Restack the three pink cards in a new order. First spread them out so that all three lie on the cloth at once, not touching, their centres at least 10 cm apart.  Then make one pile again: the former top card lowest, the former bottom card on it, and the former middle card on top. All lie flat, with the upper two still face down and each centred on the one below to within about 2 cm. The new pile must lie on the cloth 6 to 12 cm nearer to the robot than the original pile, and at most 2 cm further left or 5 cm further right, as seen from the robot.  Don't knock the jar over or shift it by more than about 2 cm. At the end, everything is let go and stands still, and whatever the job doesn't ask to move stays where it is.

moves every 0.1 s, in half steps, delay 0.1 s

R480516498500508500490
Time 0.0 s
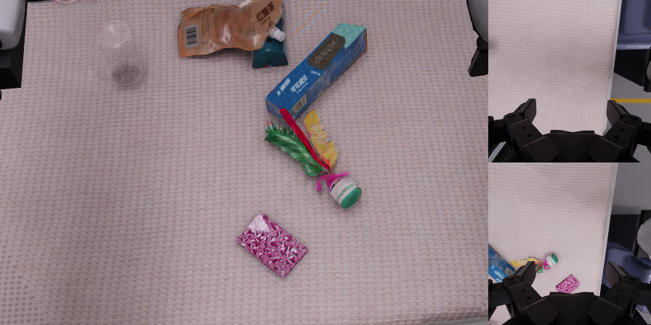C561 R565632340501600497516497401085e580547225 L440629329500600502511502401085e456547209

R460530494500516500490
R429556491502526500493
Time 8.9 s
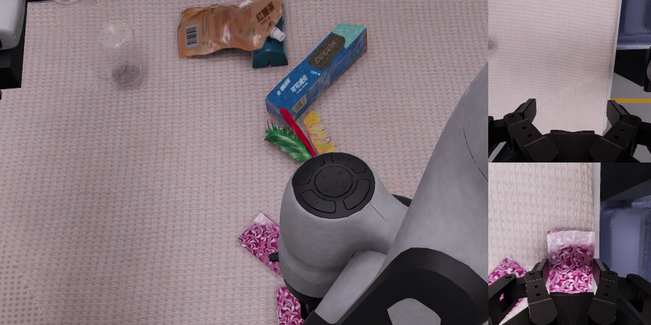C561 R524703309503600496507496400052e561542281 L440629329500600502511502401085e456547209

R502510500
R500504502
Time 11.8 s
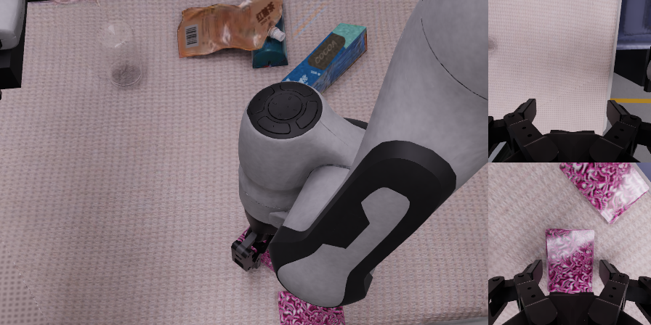C561 R511705332500600499435499424067e559549297 L440629329500600502511502401085e456547209

R500500500500502500481
R500500500500500500490
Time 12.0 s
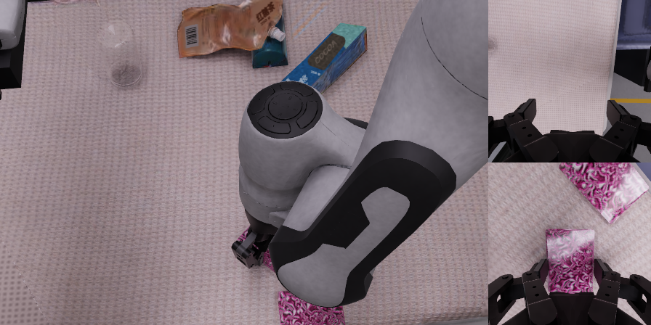C561 R511705332500600499435499424052e559549297 L440629329500600502511502401085e456547209

R500502498500500500494
R500502498500500500494
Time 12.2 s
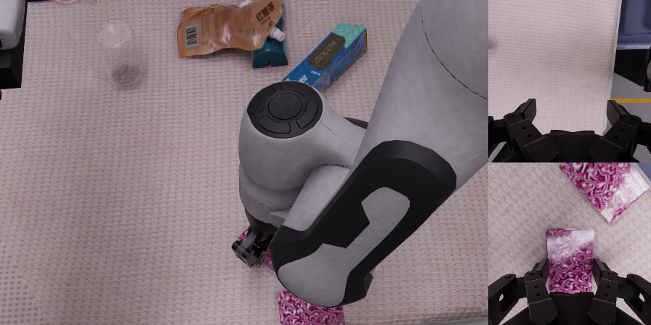C561 R511705332500600499435499424052e559548297 L440629329500600502511502401085e456547209

R490486495500500500468
R483470492500500500468
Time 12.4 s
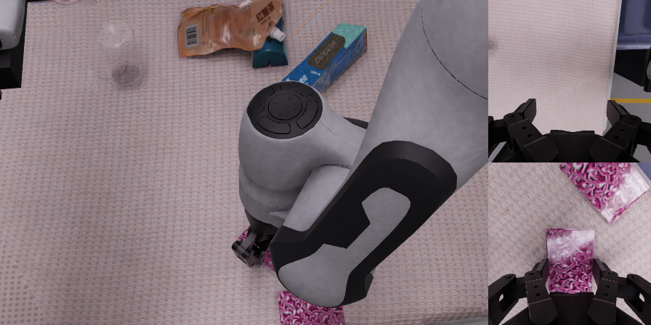C561 R511705332500600499435499424052e559548296 L440629329500600502511502401085e456547209

R452462481500500498468
R430466473
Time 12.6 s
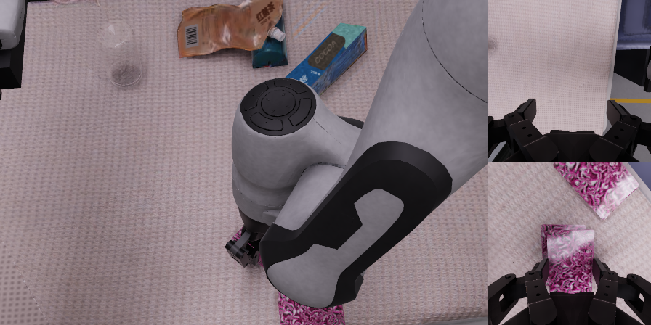C561 R508702331500600499435499424052e559547294 L440629329500600502511502401085e456547209

R407490465
R403504469
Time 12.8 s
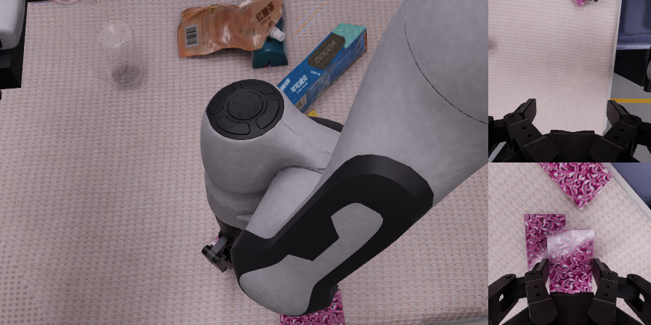C561 R497698327500600499435500424052e556547292 L440629329500600502511502401085e456547209

R426518477e451520511
R449520485e451518503
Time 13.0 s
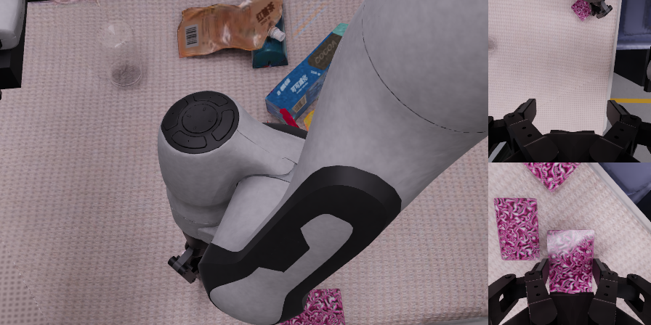C561 R488701324500600499435499424052e551549293 L440629329500600502511502401085e456547209

R474518494
R482518496
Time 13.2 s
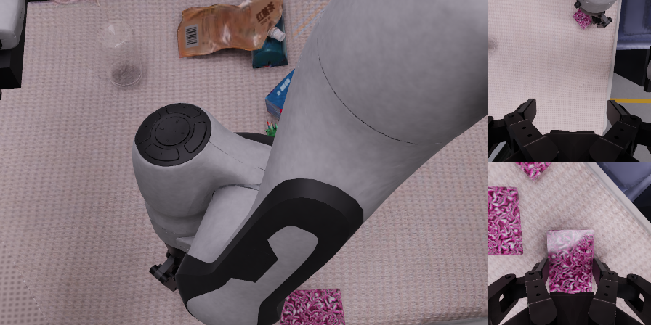C561 R486702323501600499435500424052e548550294 L440629329500600502511502401085e456547209

R494518503
R494512501e479504490
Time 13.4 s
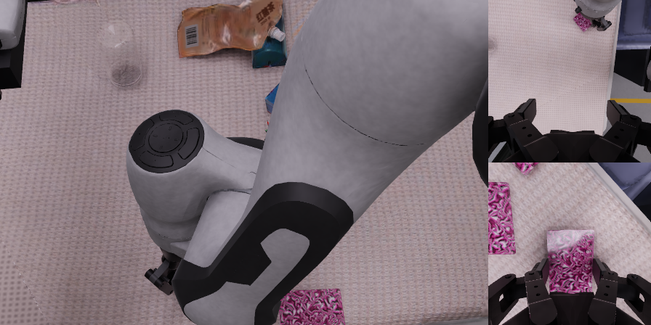C561 R485704322501600499435500424052e546551295 L440629329500600502511502401085e456547209

R496502500e484498482
R496498498
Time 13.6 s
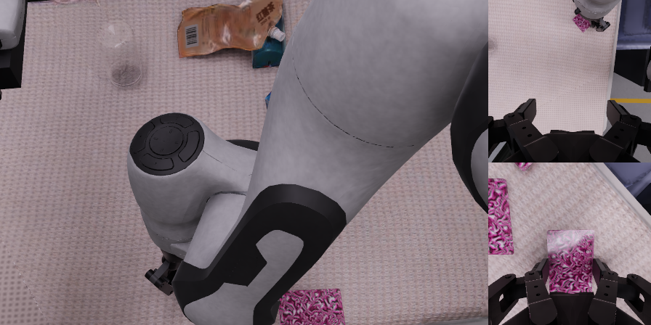C561 R484705322501600499435500424052e544552294 L440629329500600502511502401085e456547209

hold
R502498504
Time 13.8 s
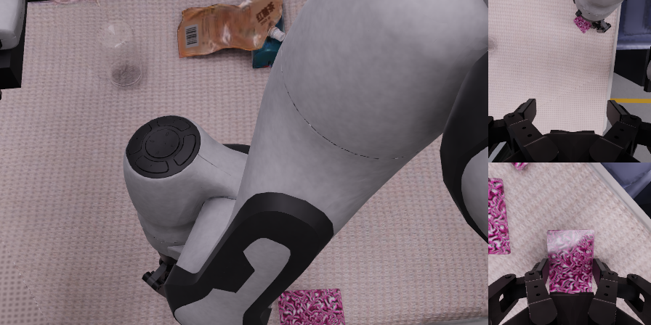C561 R484705322501600499435500424052e544552293 L440629329500600502511502401085e456547209

hold
hold
